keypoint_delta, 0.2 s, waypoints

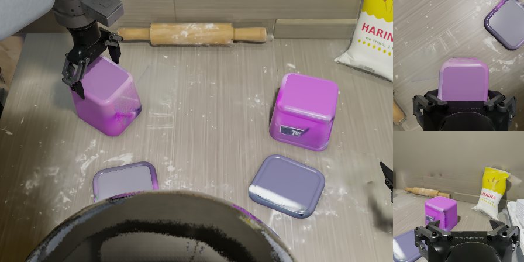R 328 692 438, -26 28 92, 96 -4 29, 102. L -208 755 652, 1 100 1, -57 2 -82, 98. Camera 845, -2 82 58, 100 2 0

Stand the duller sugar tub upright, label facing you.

R491484506492513480466497501 L504468483527509535511489501
